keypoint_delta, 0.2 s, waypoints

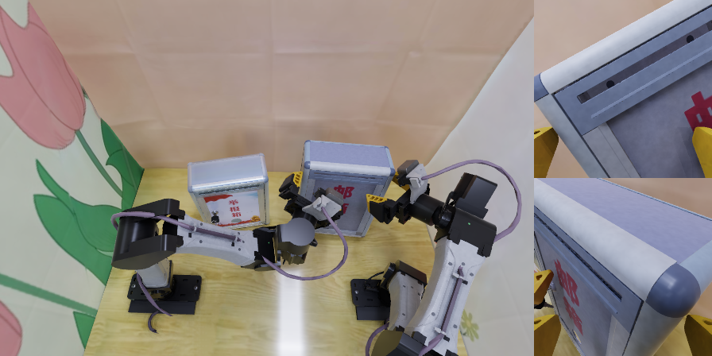R 264 616 350, -61 37 70, 76 1 65, 82. L 107 624 361, 36 1 93, 83 45 -32, 94. Camera 873, -2 85 53, 100 2 0

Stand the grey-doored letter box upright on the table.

R488482496490480487470478495 L513509492520506478534499500
